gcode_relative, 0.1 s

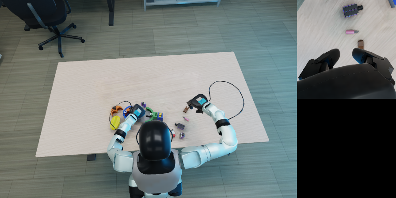R 301 -248 175, 0 0 -100, 70 72 0, 23, tips -11 67 126, -10 97 124, -47 42 56. L 351 104 37, 29 19 -94, 55 -84 0, 0, tips 8 76 123, 7 82 124, 46 40 54. Camera -112 27 1105, 47 -1 -88, -5 -100 -2

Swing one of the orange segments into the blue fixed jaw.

T1 G91 G1 X0.0 Y0.0 Z0.0 A0.0 B0.0 C0.0 S26.5
T2 G91 G1 X1.5 Y0.9 Z1.0 A0.3 B-0.3 C0.2 S0.0
